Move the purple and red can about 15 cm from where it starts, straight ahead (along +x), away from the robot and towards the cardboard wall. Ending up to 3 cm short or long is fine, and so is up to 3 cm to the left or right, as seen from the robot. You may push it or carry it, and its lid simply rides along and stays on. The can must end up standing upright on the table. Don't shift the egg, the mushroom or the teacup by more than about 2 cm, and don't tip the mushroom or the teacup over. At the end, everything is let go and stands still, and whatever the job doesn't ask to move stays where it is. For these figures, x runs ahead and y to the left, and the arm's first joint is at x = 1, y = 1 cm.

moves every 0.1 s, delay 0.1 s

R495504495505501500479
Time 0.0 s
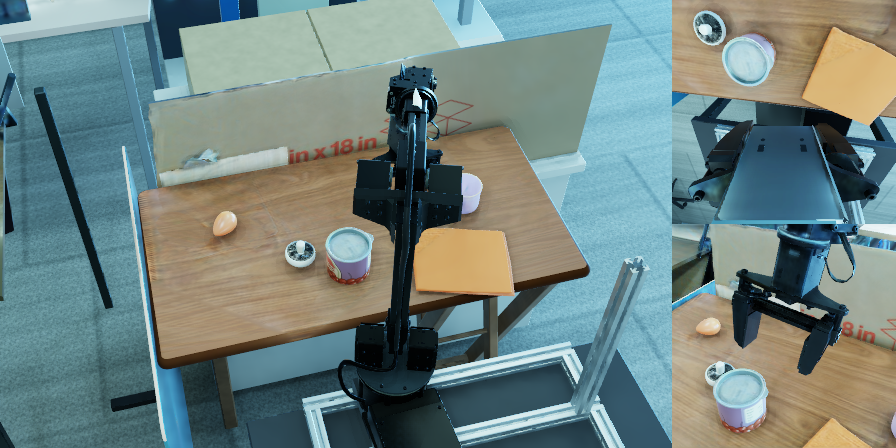C548 R523708450493597477406486469056

R490511489510502501479
R487514485514502501489
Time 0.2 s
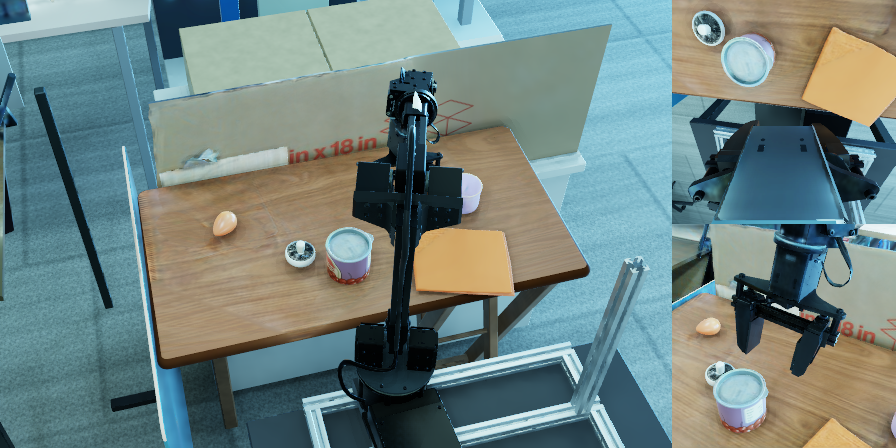C548 R522710448493598482405488470036

R484515484516502502500
R483517483517502502500
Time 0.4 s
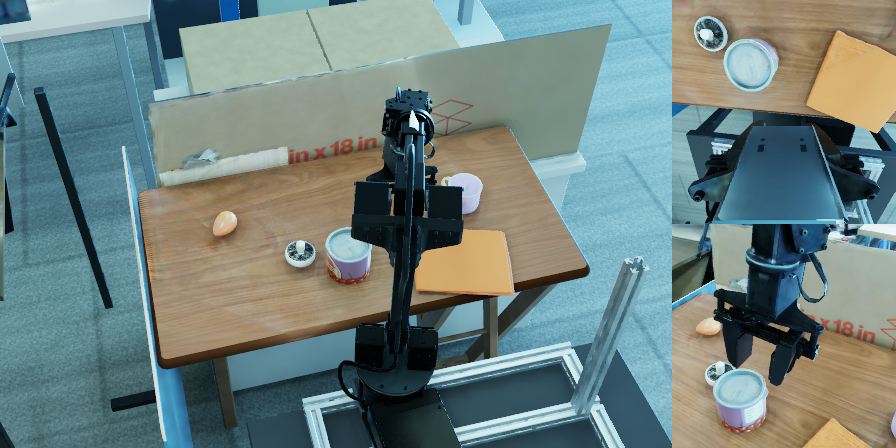C548 R519713445492599494405491470035

R484517484517502501500
R484519485516502501500
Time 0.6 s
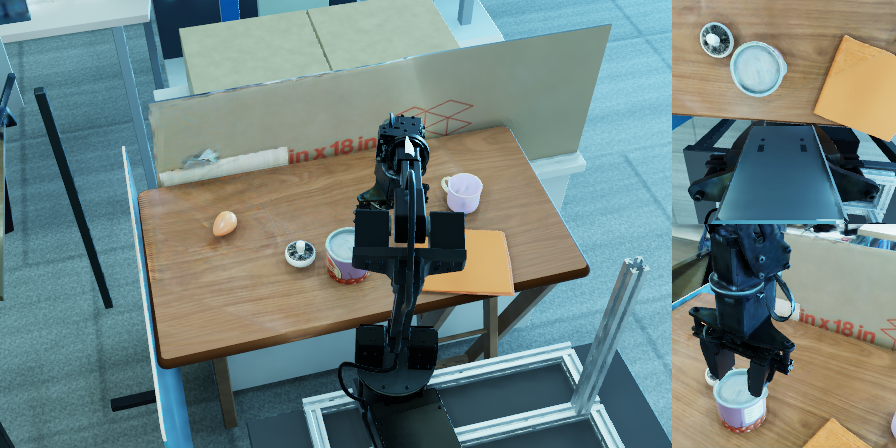C548 R516716442492599506405494471035

R485519487516502502500
R491512490509500502500
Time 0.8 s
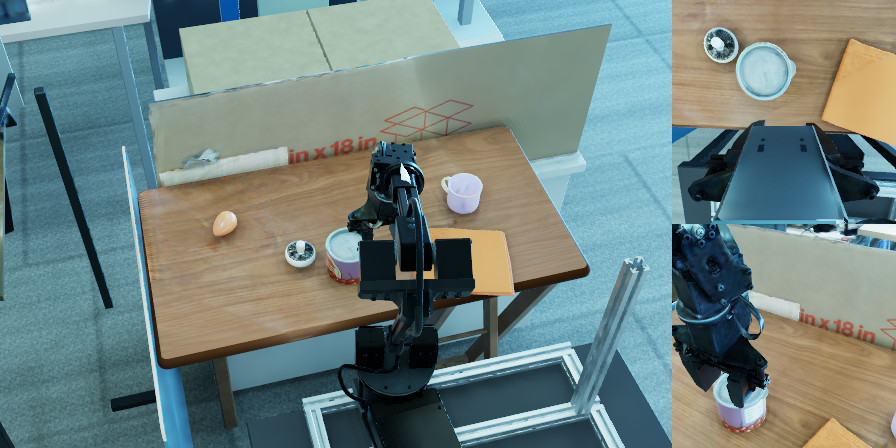C548 R514720440491598518404497472035

R493511493508500501500
R493513496510502501500
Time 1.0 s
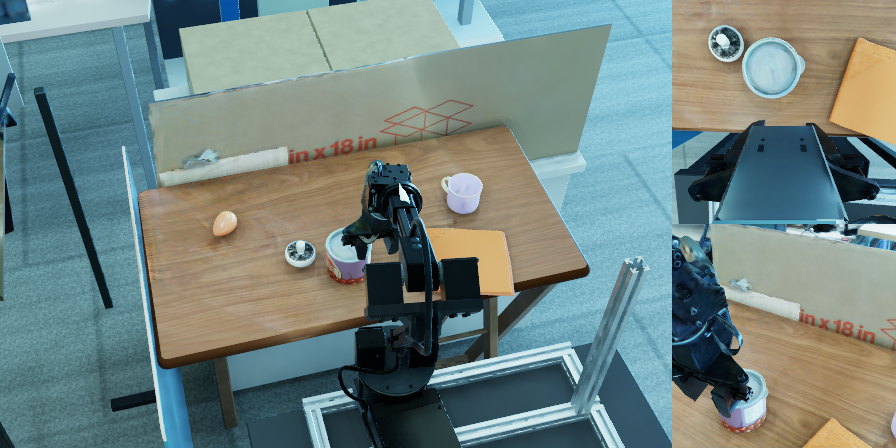C548 R512722439490597523404497473035

R493514493508500501500
R495511495507500500500
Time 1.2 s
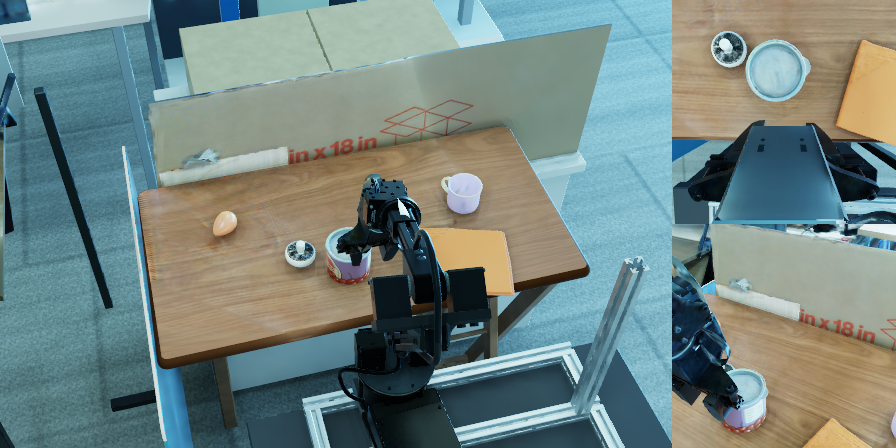C548 R511724438489595529404497474035

R497509496506500500500
R497508496505499500500
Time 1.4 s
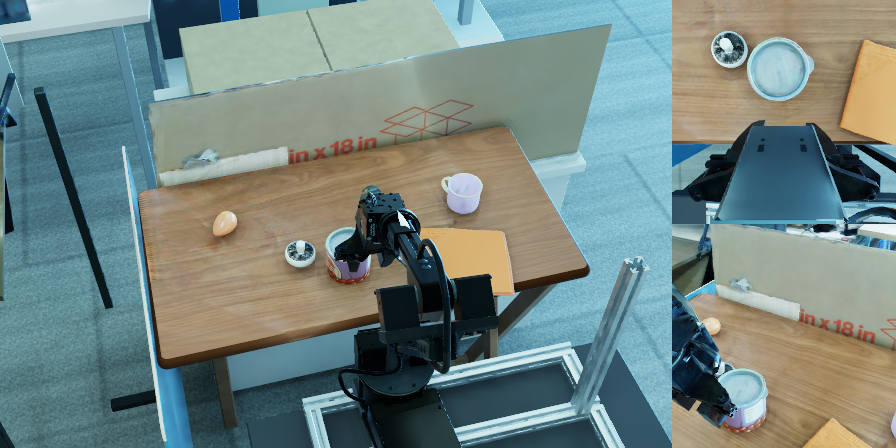C548 R510726437490594533403498474035

R498508498505500500500
R498508498504500500500
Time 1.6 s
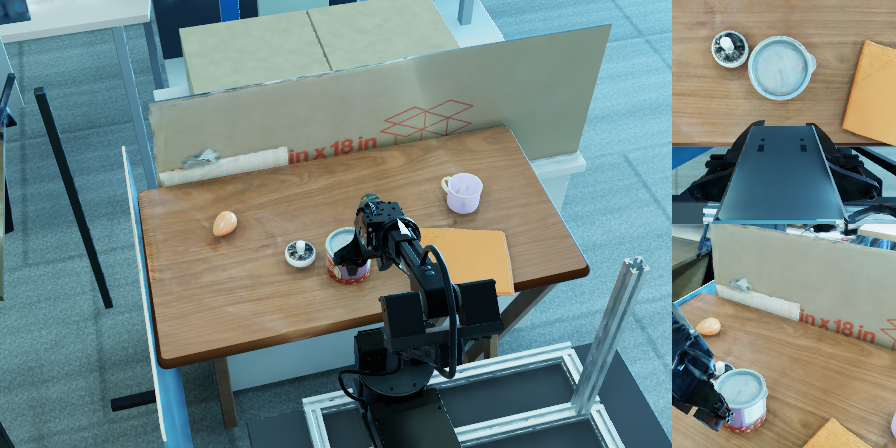C548 R510727437490593536403499475035

R498508497504500501500
R498506498503499500500
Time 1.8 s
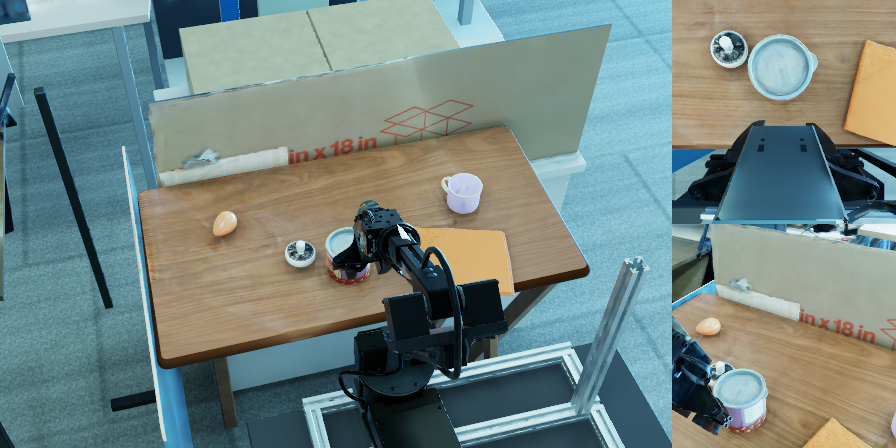C548 R510729436489592539403500475035

R499504499
R499502500
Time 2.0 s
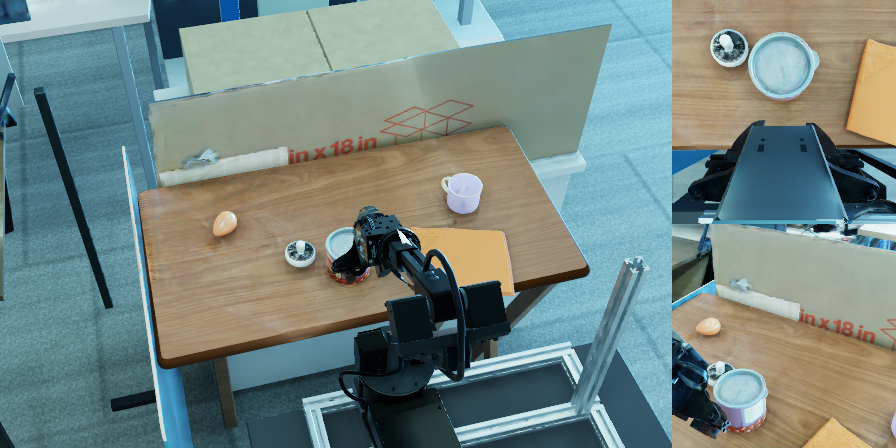C548 R510729436490591540403500475035

R499502499
R499502499
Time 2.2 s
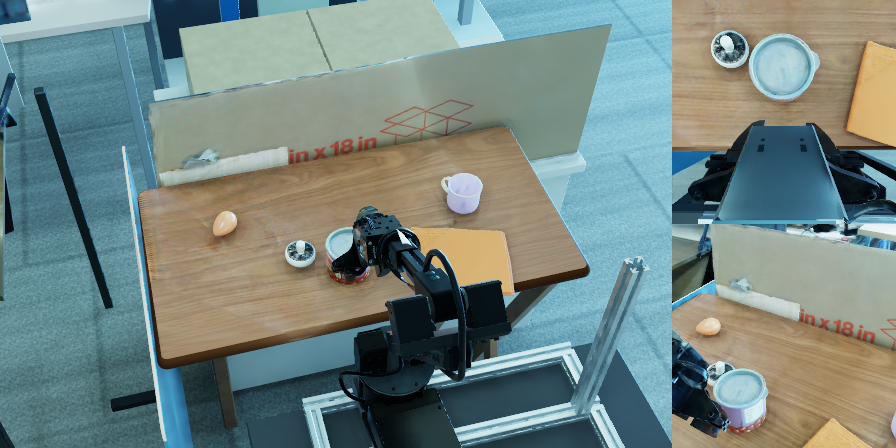C548 R510729436490591540403500475035

R499502499
hold
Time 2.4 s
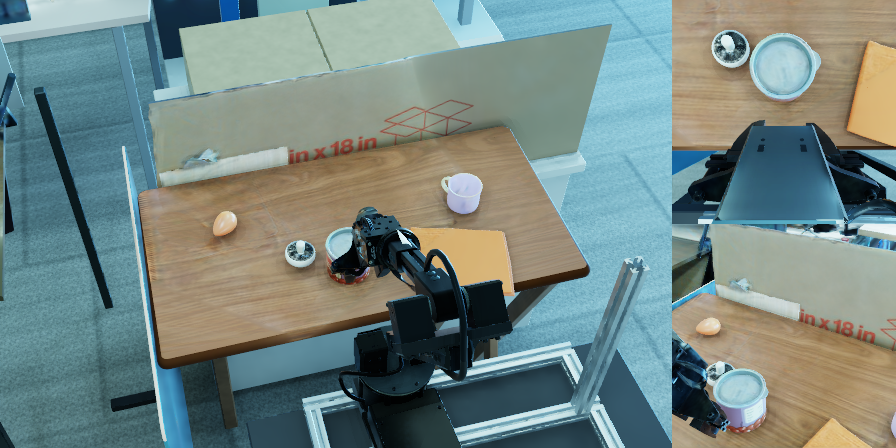C548 R509729436490591540403500475035

hold
hold
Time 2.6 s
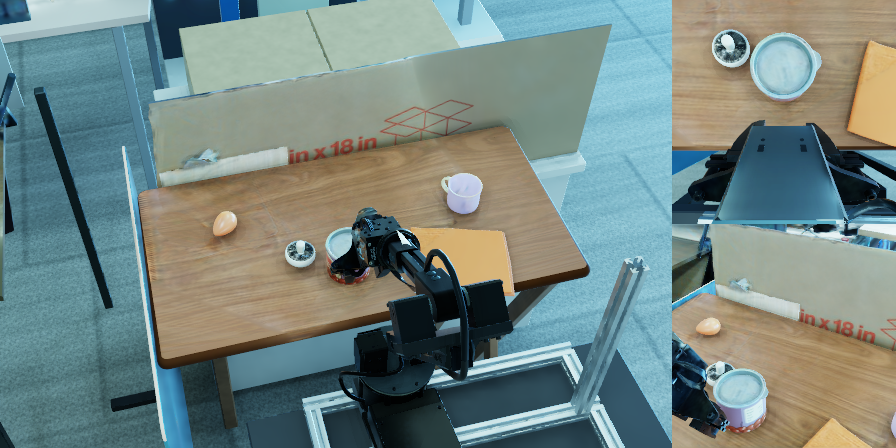C548 R509730436490591540403500474035

hold
R500511499
R501521499501501501500
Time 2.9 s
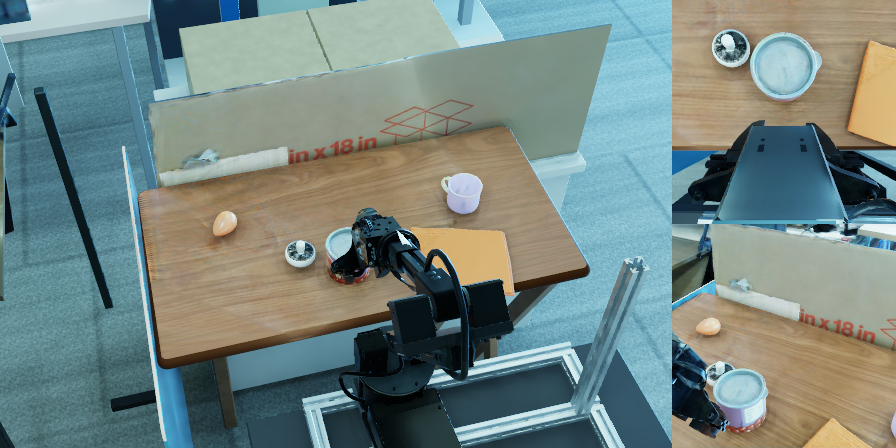C548 R509730437489590543403500474035

R501527499
R500529500
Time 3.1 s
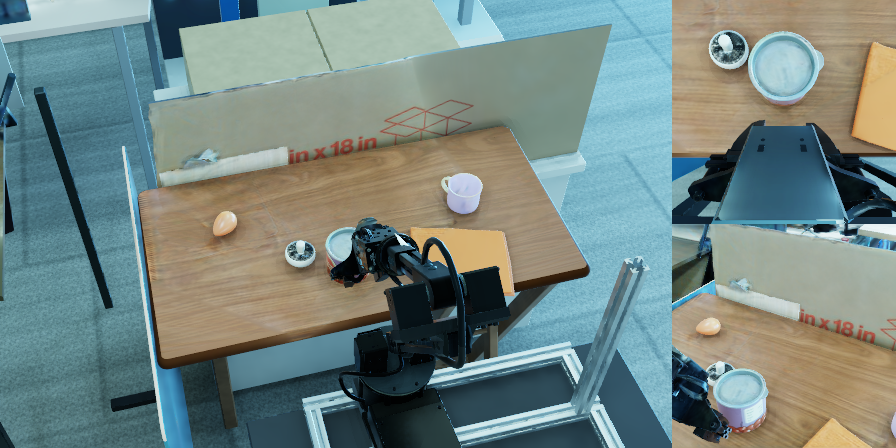C548 R509735437488589544403500474035

R499523505497500499500
R499516508496500499500
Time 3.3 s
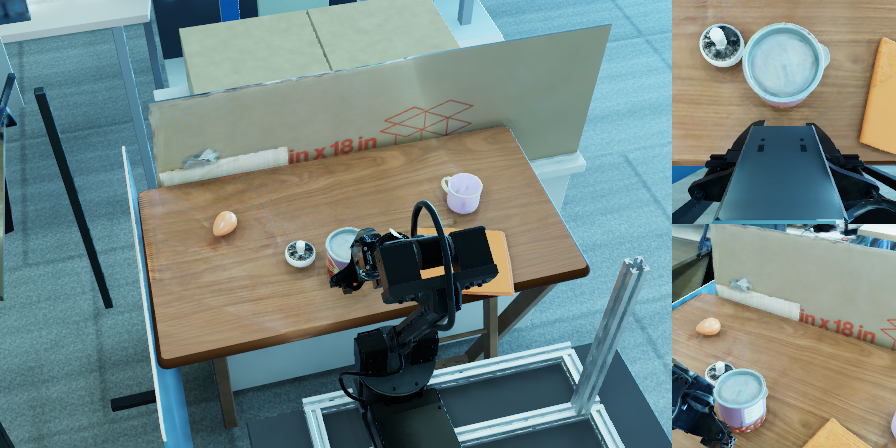C548 R509740438489589543403500474035

R497507513
R496501517
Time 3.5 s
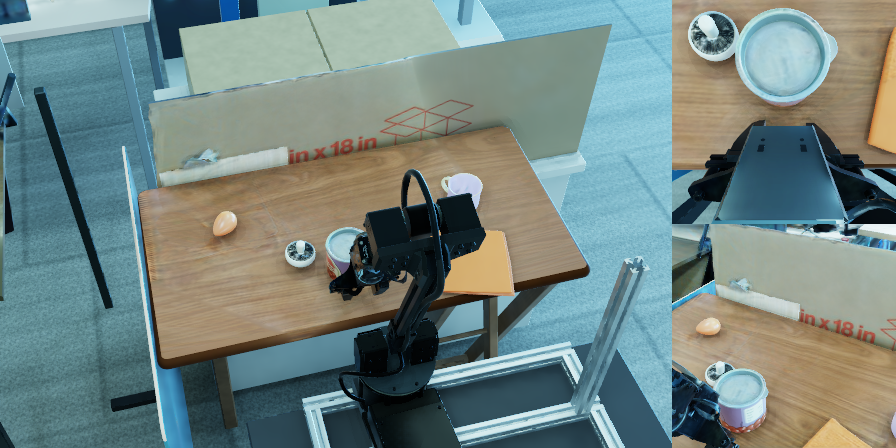C548 R508742440489591541403500475035

R496500518
R496500519
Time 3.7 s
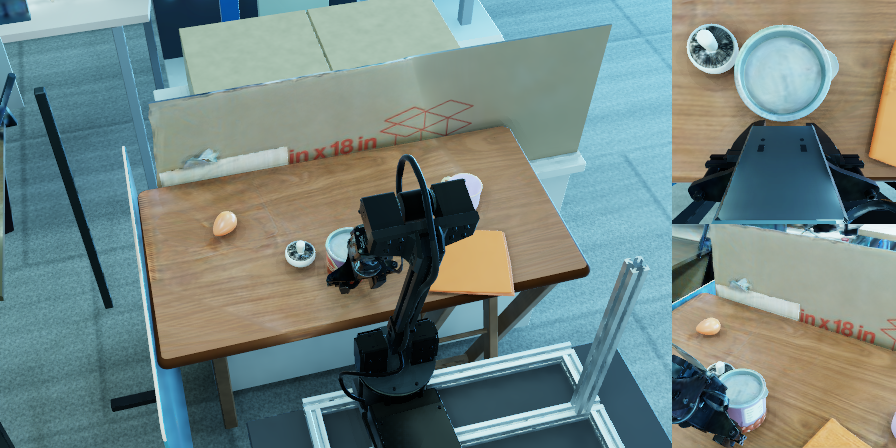C548 R507742443489591541403500475035

R495500522
R494500526
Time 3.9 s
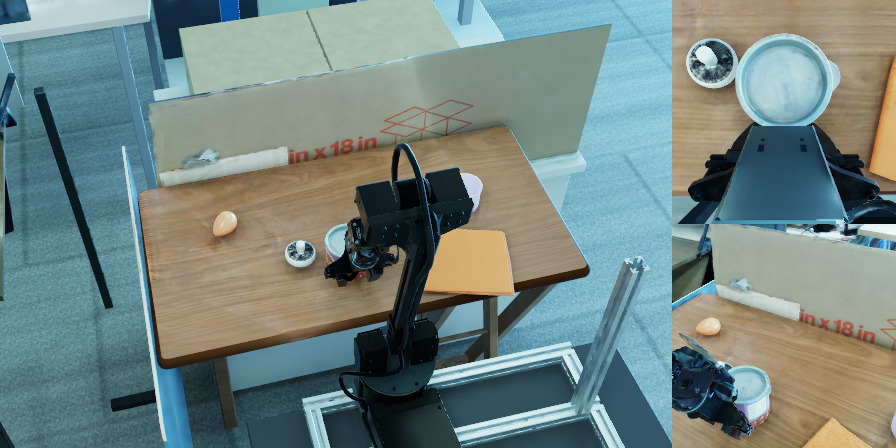C548 R506742447489590541403500475035

R493501529
R493501531
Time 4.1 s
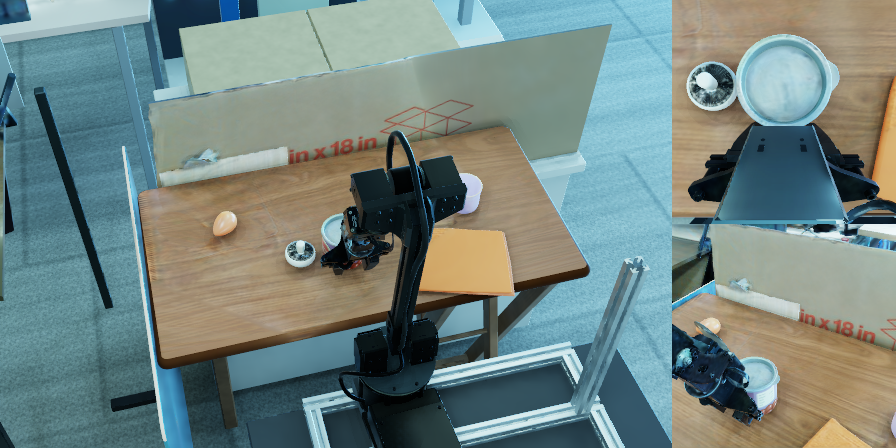C548 R505742453489590542403500475035

R493501532
R493501531
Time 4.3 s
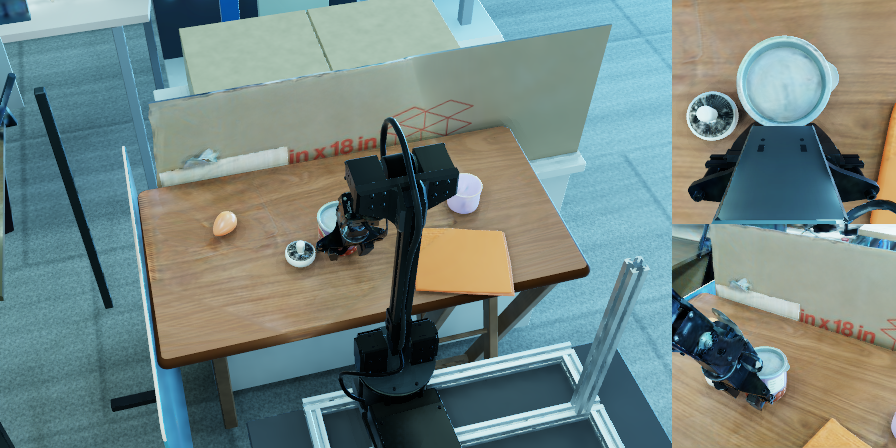C548 R503741460489590543403500475035

R493501531
R494502528
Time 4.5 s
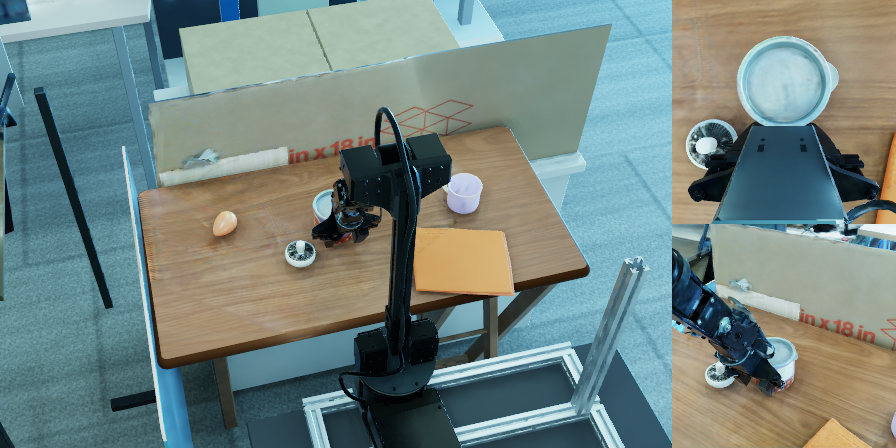C548 R501741466489590543403500475035

R496502519
R497502515
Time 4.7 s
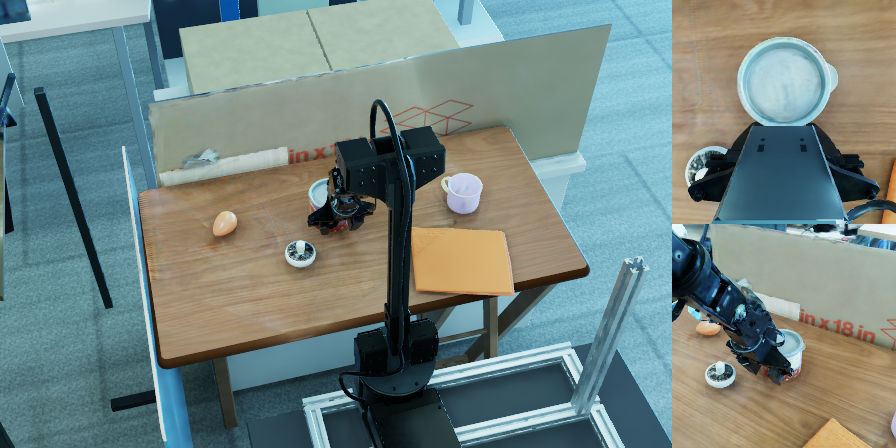C548 R500741470488590543403500475035

R498501515
R498501514
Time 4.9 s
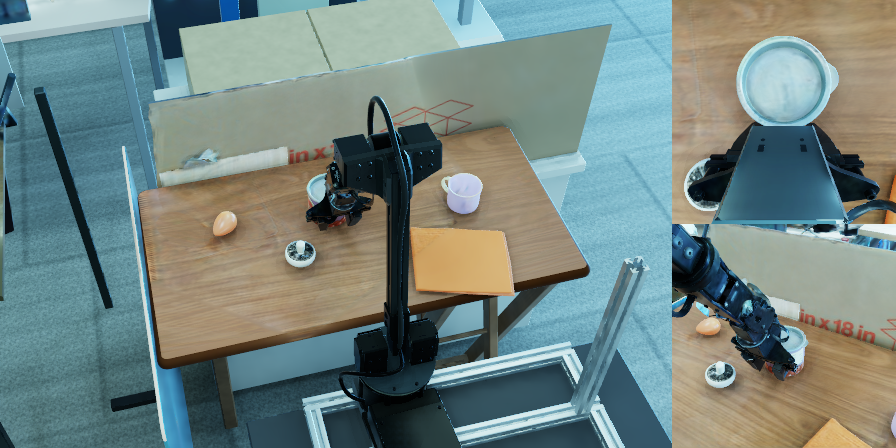C548 R500741473488590543403500474035

R499502511
R499501508
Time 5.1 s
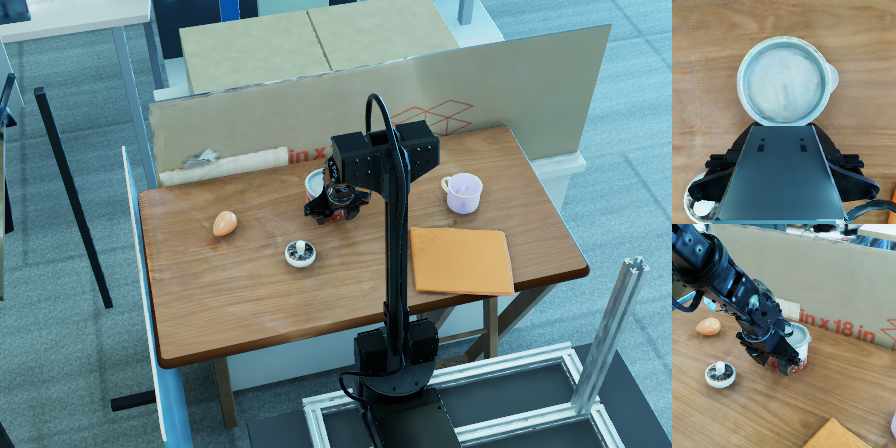C548 R499741475488590542403500474035

R500501507
R500501507
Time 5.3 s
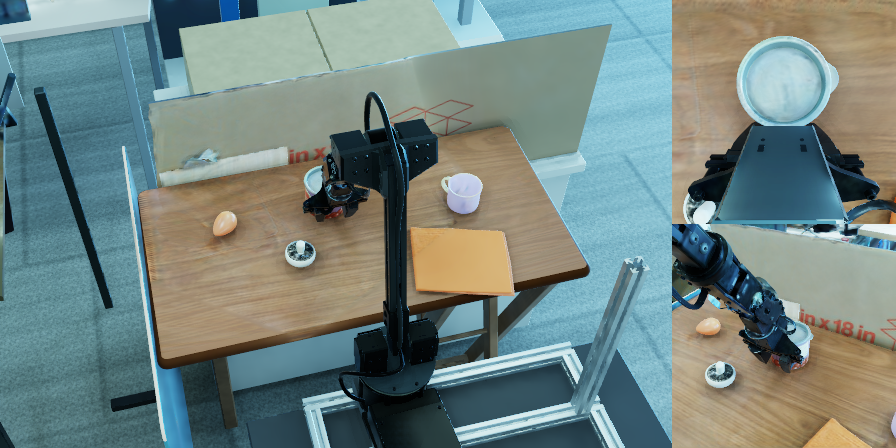C548 R499741476488590542403500474035

R499501508
R500501508
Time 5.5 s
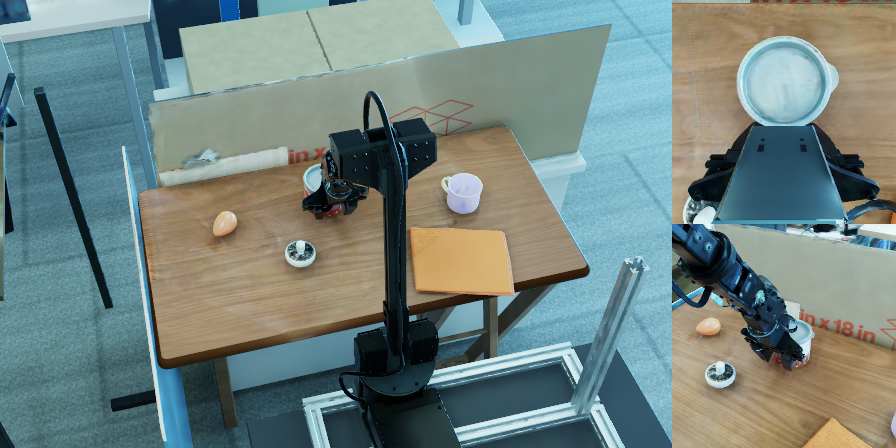C548 R498741478488590542403500474035

R500501506
R501501503
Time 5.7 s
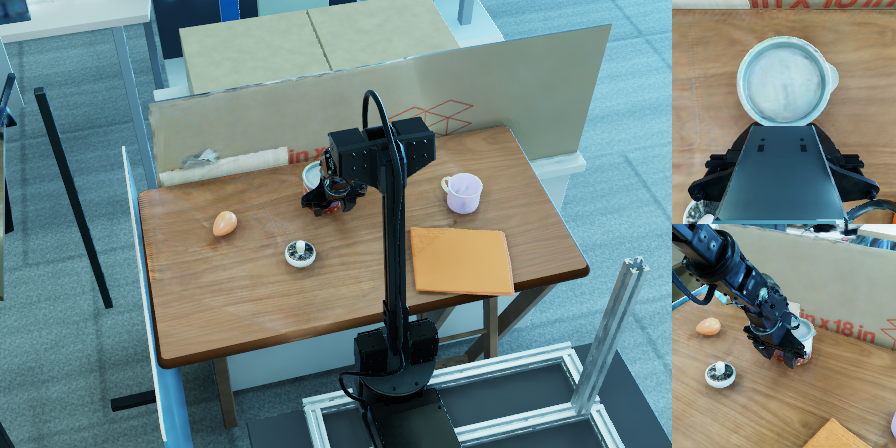C548 R498741479488590542403500474035

R502501502
hold
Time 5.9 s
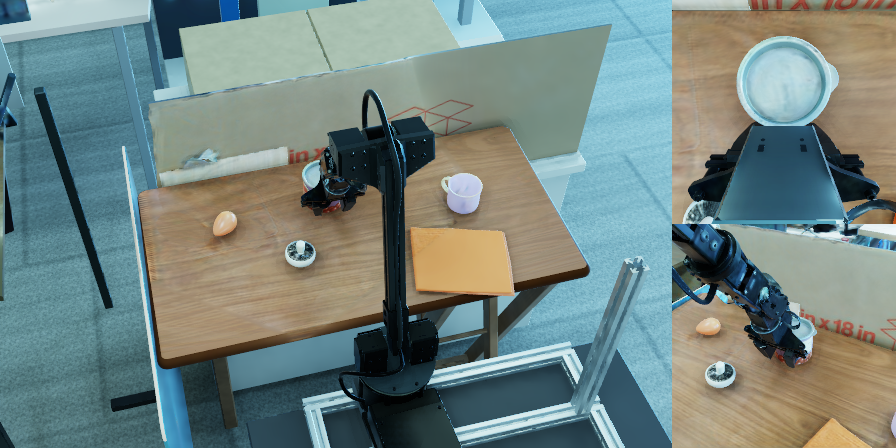C548 R498741479488590542403500474035

hold
hold
hold
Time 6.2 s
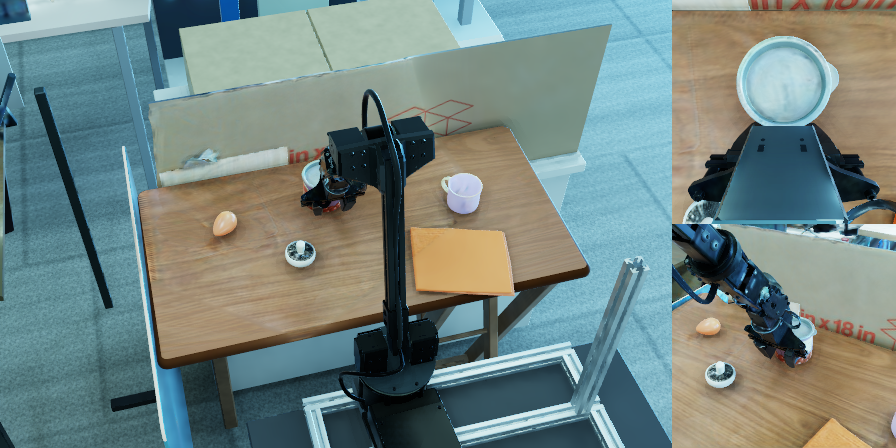C548 R498741479489590542403500474035

hold
R503497489
